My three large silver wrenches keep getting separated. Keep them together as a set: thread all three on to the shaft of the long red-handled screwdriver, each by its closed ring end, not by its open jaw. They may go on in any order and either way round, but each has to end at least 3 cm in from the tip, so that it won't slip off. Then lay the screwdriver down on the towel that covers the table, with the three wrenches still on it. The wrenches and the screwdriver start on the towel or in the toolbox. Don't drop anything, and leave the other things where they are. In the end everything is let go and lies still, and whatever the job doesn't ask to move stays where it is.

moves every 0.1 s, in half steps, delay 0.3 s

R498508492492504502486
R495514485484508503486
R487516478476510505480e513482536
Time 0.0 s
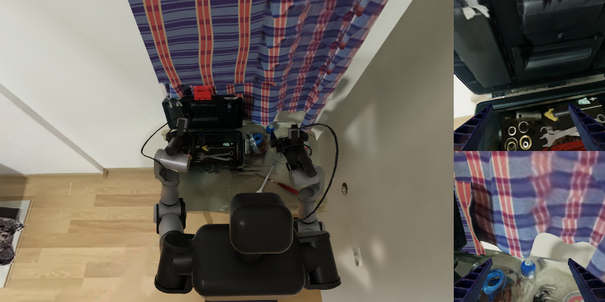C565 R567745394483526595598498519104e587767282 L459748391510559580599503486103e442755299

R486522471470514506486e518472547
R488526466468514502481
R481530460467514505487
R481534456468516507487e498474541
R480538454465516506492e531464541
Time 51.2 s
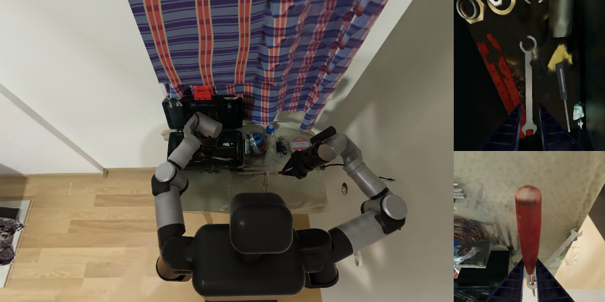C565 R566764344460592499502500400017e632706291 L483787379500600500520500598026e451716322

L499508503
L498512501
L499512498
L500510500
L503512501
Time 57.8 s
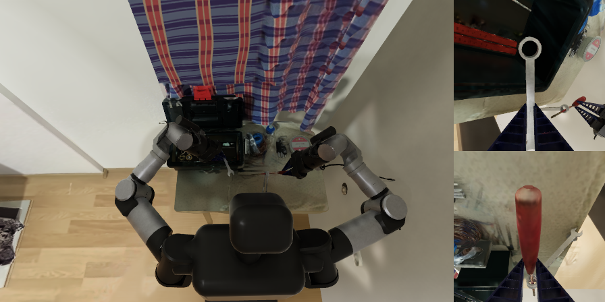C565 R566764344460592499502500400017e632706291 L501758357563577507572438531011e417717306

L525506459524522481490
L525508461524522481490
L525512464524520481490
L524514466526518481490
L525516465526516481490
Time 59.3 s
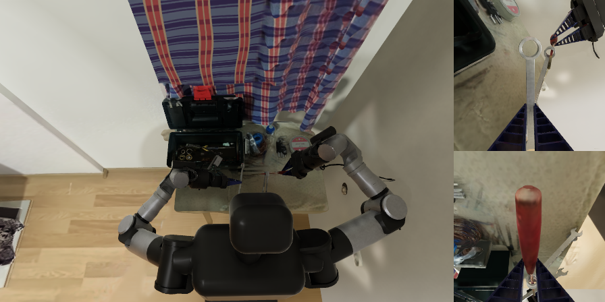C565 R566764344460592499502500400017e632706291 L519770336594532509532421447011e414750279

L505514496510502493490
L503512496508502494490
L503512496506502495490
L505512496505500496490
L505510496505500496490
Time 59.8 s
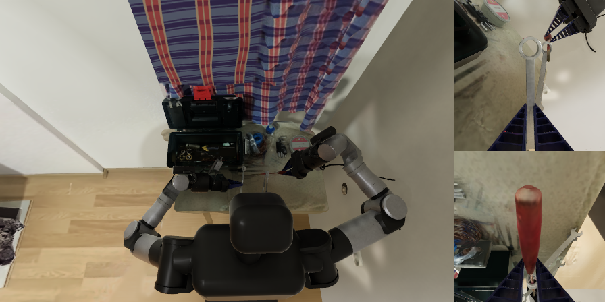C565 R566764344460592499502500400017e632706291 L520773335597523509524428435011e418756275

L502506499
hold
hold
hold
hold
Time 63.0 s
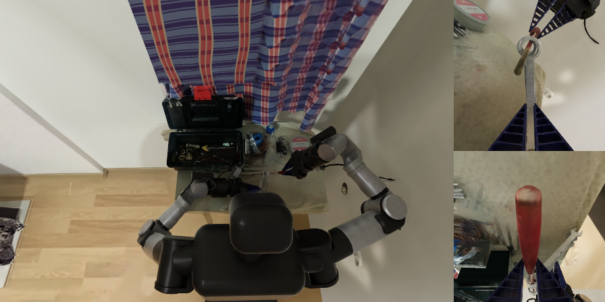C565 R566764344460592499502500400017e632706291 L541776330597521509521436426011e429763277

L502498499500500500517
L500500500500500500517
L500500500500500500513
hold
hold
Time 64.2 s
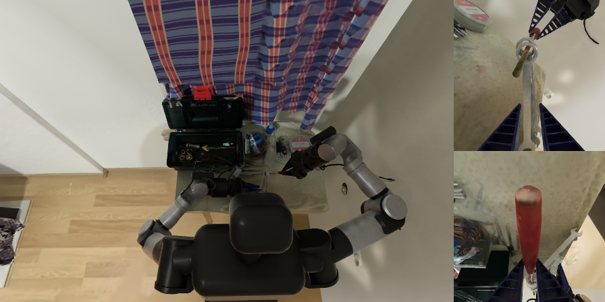C565 R566764344460592499502500400017e632707291 L540775331597521509520436426027e428762276

R496526529 L448484494
R494534534502498499490 L442478495
R494538538504498498490 L439474494
R493544537505500497490 L440472496
R495548536508502498490 L443472497
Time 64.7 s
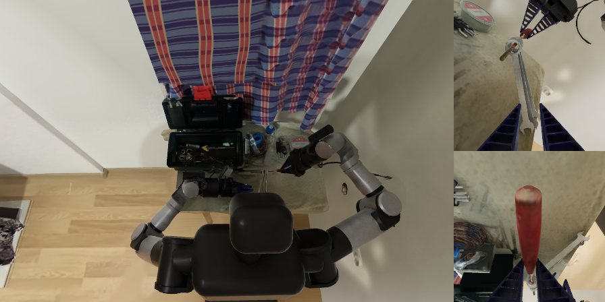C565 R565770350461592500502501400017e629710294 L528772329597521509520436426027e421759272

R495550531510500497490 L449474496
R496556529509500496490 L455476495e484490481
R494554521509500496490 L474488497e496498487
R497552517511500495490 L491496500
R498546510511500495490
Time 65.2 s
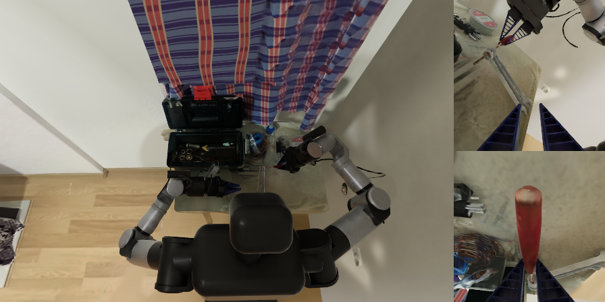C565 R564782359464593507503509400017e626717298 L515765328597521509521436426027e414754268

R495540504509500496490
R496532502507500496490
R496526500506498499490
R497518499506498499490e500518491
R496516497
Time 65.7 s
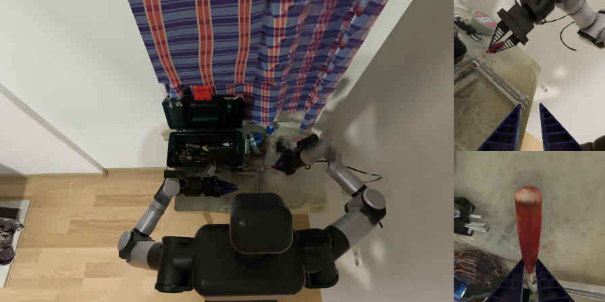C565 R564793363468593516503518402017e625721297 L514764329597521509521436426027e414754267

R496508497
hold
R500502500500500500521
R500502500500500500521
R499502498500500500516
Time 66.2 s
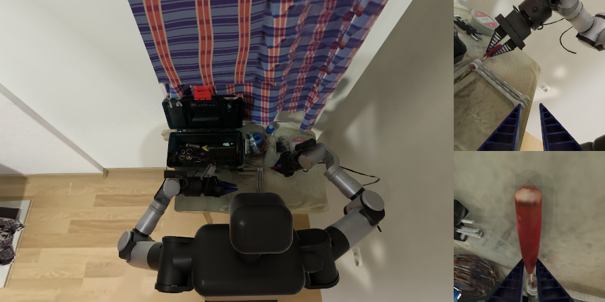C565 R564796363468593518504521402017e625724296 L514764328597521509521436426027e414754267

hold
hold
hold
hold
R500492500
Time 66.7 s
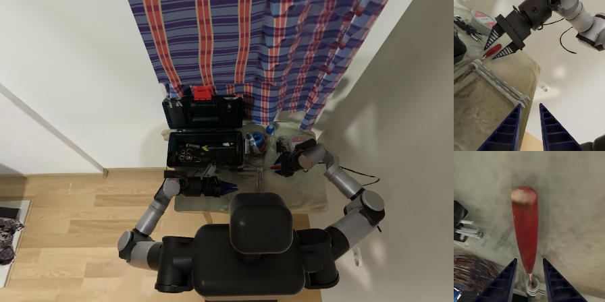C565 R564796363468593519504521402037e626723296 L514764328597521509521436426027e414754267

R500484500
R500466500
R501454502
R502438504
R501434502
R499450503
R500460500
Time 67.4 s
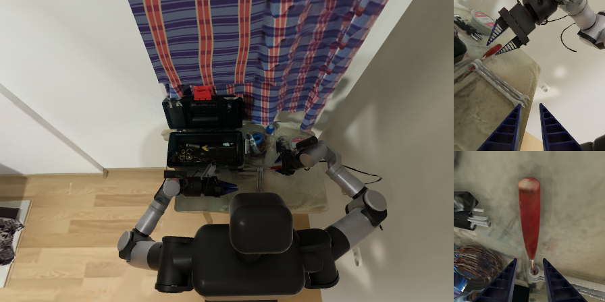C565 R564788362468593518503520402037e626720296 L514764328597521509521436426027e414754267

R502462499
R502462504
R501472502
R500476500
R500480500
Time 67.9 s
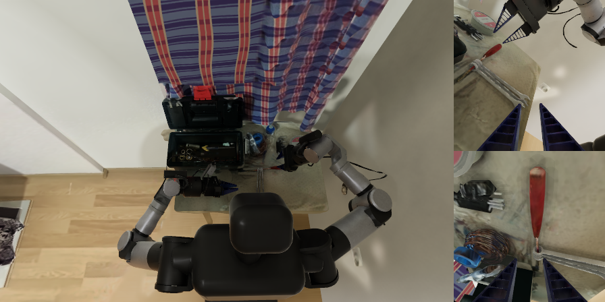C565 R564777363468593518503520402037e627715297 L514764328597521509521436426027e414754267

R501482502
R503484501
R503486501
R503486501
R500486500
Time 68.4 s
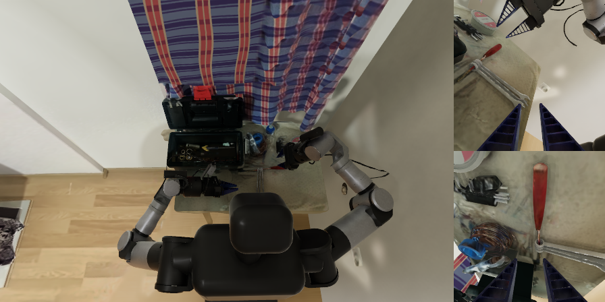C565 R564772363468593518504521402037e627713297 L514764328597521509521436426027e414754267

R501492502
R502496499
hold
hold
hold
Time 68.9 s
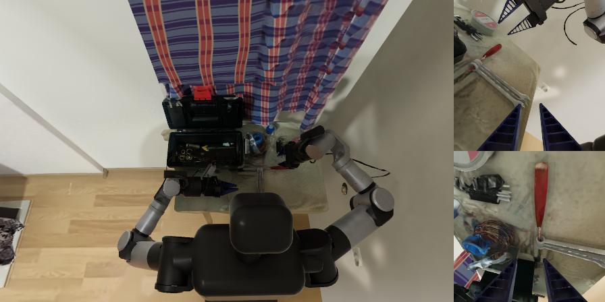C565 R564770363468593519504521402037e627712298 L514764328597521509521436426027e414754267

hold
hold
hold
hold
hold
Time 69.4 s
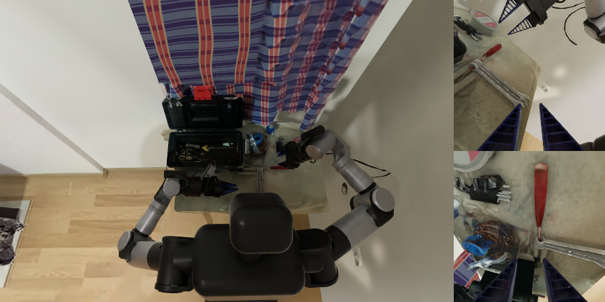C565 R564770363468593519503521402037e627712297 L514764328597521509521436426027e414754267

hold
hold
hold
hold
hold
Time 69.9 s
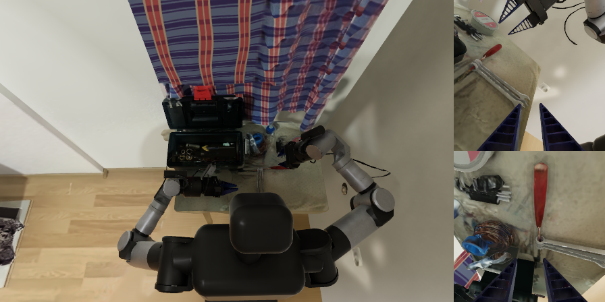C565 R564770362468593518504521402037e627712297 L514764328597521509521436426027e414754267

hold
hold
hold
hold
hold
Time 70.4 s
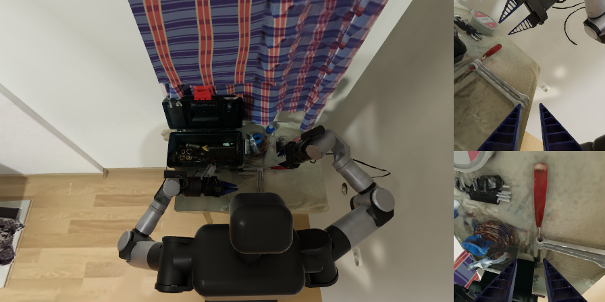C565 R564770362468593518504521402037e627712297 L514764328597521509521436426027e414754267

done
